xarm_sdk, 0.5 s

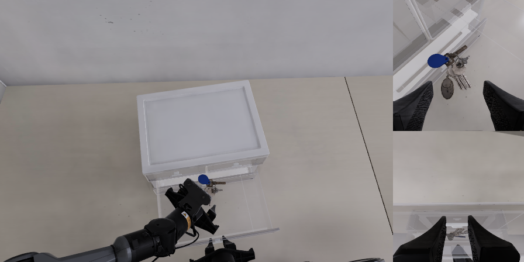R 102 -87 112, 60 8 -80, -14 99 0, 28. L 214 -46 141, 49 -40 -77, -64 -77 -1, 68. Camera 55 -40 940, 43 1 -90, -2 -100 -2
right.set_servo_cartesian([101.9, -87.2, 111.9, -179.9, 37.2, -171.8])
right.set_gripper_position(243)
left.set_servo_cartesian([213.9, -46.2, 140.8, -178.9, -39.5, -40.6])
left.set_gripper_position(580)

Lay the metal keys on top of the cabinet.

right.set_servo_cartesian([101.9, -87.2, 111.9, -179.8, 37.2, -171.8])
right.set_gripper_position(165)
left.set_servo_cartesian([229.1, -58.2, 118.4, -179.1, -37.4, -39.9])
